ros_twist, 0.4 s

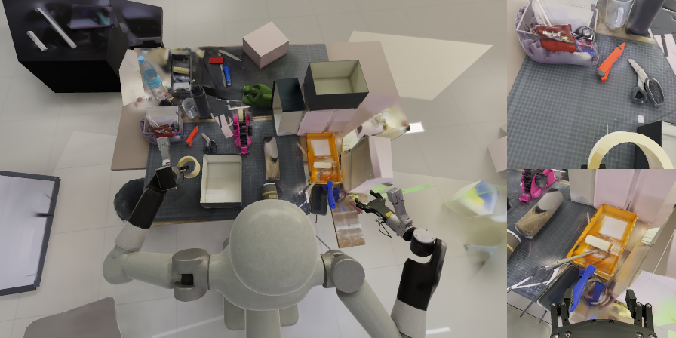R 266 -436 262, 76 32 -56, 40 -91 3, 69. L 451 384 160, 51 10 -86, 24 -97 3, 15. Camera 31 46 1199, 37 -2 -93, -2 -100 1

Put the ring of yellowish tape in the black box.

right_twist: {linear: {x: 0.000, y: 0.000, z: 0.000}, angular: {x: 0.00, y: 0.00, z: 0.00}}
right_gripper: {position: 0.069}
left_twist: {linear: {x: 0.056, y: -0.241, z: 0.002}, angular: {x: 0.06, y: 0.10, z: -0.64}}
left_gripper: {position: 0.000}
